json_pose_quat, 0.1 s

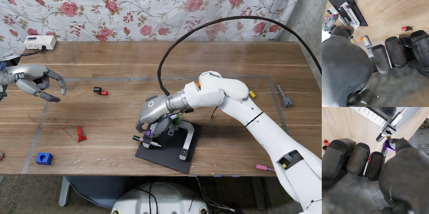R 401 40 128, -13 11 -99, -47 -88 -3, 7, tips -45 -146 234, -45 -161 234, -18 -133 140, 0 -134 138, 15 -145 126. L 477 321 254, -37 -58 -72, 92 -15 -35, 27, tips -61 146 218, -61 181 219, -27 150 121, -12 153 121, 8 162 108. Camera 32 1 866, 55 -1 -84, -1 -100 0
{"right": {"position": [0.401, 0.040, 0.128], "rotation": [0.035, -0.967, 0.241, 0.077], "gripper": 0.007, "thumb": [-0.045, -0.146, 0.234], "index": [-0.045, -0.161, 0.234], "middle": [-0.018, -0.133, 0.140], "ring": [0.000, -0.134, 0.138], "little": [0.015, -0.145, 0.126]}, "left": {"position": [0.477, 0.321, 0.254], "rotation": [0.086, 0.668, 0.646, -0.361], "gripper": 0.027, "thumb": [-0.061, 0.146, 0.218], "index": [-0.061, 0.181, 0.219], "middle": [-0.027, 0.150, 0.121], "ring": [-0.012, 0.153, 0.121], "little": [0.008, 0.162, 0.108]}}

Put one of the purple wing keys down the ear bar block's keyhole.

{"right": {"position": [0.401, 0.047, 0.127], "rotation": [0.037, -0.966, 0.239, 0.085], "gripper": 0.000}, "left": {"rotation": [0.085, 0.668, 0.645, -0.361], "gripper": 0.029}}
